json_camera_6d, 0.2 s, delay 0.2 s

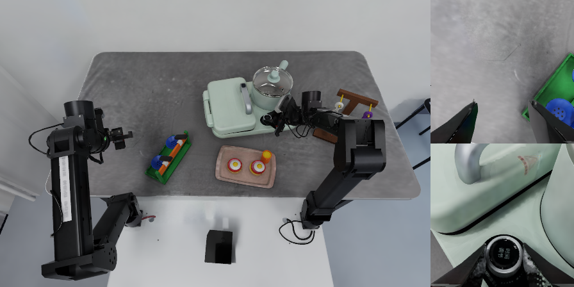R 210 -101 953, -67 -5 74, 52 -75 42, 33. L -322 -4 739, -9 -1 100, 98 -19 9, 46. Camera 860, -1 -49 -87
{"right": {"position": [0.210, -0.101, 0.953], "rotation": [-0.529, -0.664, -0.528, 0.518, -0.746, 0.419], "gripper": 0.033}, "left": {"position": [-0.322, -0.004, 0.739], "rotation": [-0.193, -0.981, -0.026, 0.977, -0.195, 0.089], "gripper": 0.046}}

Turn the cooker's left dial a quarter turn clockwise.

{"right": {"position": [0.210, -0.101, 0.952], "rotation": [-0.416, -0.842, -0.342, 0.805, -0.517, 0.293], "gripper": 0.000}, "left": {"position": [-0.322, -0.004, 0.739], "rotation": [-0.193, -0.981, -0.025, 0.977, -0.194, 0.089], "gripper": 0.046}}
